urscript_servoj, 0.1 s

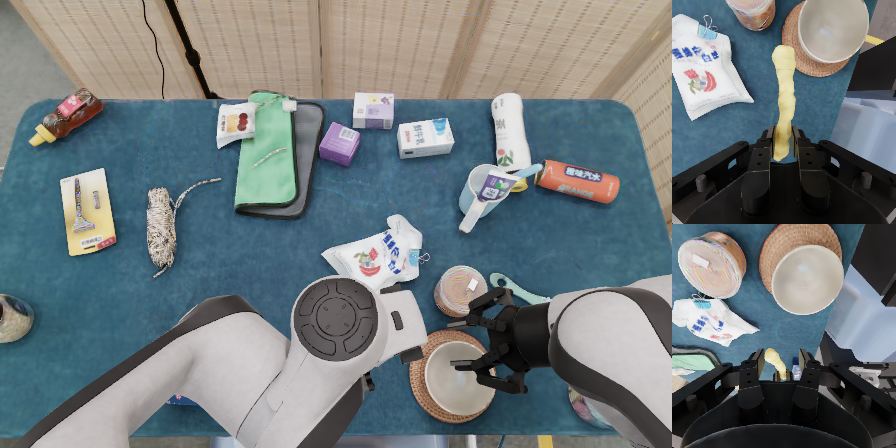R joints 13 -31 -31 -168 26 130 15, 300 -213 186, 1 58 -81, -100 1 0, 44. L joints -29 -7 -17 -153 -9 151 -8, 301 -61 150, 3 -8 -100, -97 -25 0, 19. Camera 233 -33 834, 37 0 -93, -1 -100 0
servoj([0.2334, -0.5481, -0.5340, -2.9389, 0.4502, 2.2631, 0.2552]) # right
rq_move(124) # right
servoj([-0.5084, -0.1204, -0.2920, -2.6736, -0.1565, 2.6292, -0.1348]) # left
rq_move(198) # left

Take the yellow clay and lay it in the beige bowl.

servoj([0.2311, -0.5507, -0.5415, -2.9381, 0.4499, 2.2514, 0.2514]) # right
servoj([-0.5402, -0.0332, -0.3210, -2.5717, -0.1188, 2.6078, -0.0499]) # left
rq_move(255) # left
